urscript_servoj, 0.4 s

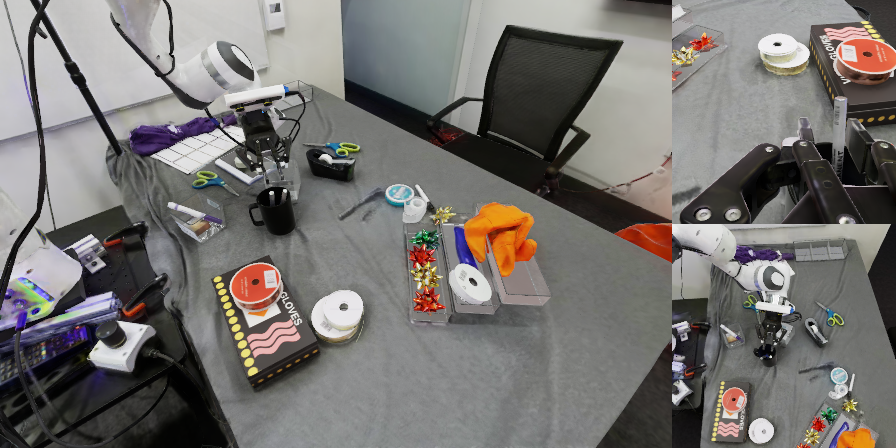R joints 11 33 1 -112 -53 98 -31, 506 -99 165, -24 -86 -46, -96 28 -2, 31. Camera 261 -728 607, 40 62 -68, 81 -59 -6
servoj([0.1936, 0.5675, 0.0166, -1.9551, -0.9271, 1.7146, -0.5351])
rq_move(164)

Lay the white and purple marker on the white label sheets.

servoj([0.1708, 0.5088, 0.0181, -1.8678, -0.5294, 1.5959, -0.2737])
rq_move(163)
